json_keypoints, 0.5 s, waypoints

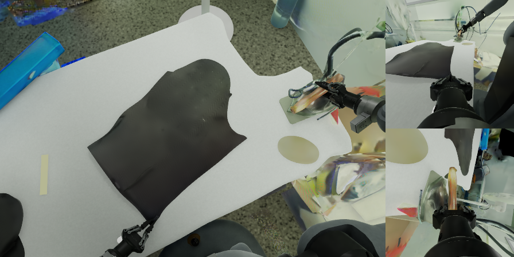R 402 -650 98, 79 13 -60, 57 20 80, 32. L 256 89 10, 30 -82 -49, -94 -35 0, 9. Camera 159 -12 1159, 28 -14 -95, -45 -89 0
{"right": {"points": [307.0, -665.4, 169.5, 387.2, -654.8, 77.0, 416.9, -644.4, 118.9]}, "left": {"points": [220.1, 186.9, 68.2, 242.9, 83.6, 9.7, 269.9, 93.6, 9.6]}}

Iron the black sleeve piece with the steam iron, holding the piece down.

{"right": {"points": [312.4, -664.5, 177.2, 398.3, -651.7, 92.1, 419.7, -643.8, 123.9]}, "left": {"points": [219.7, 188.4, 67.2, 246.5, 87.2, 7.8, 265.3, 94.2, 7.7]}}
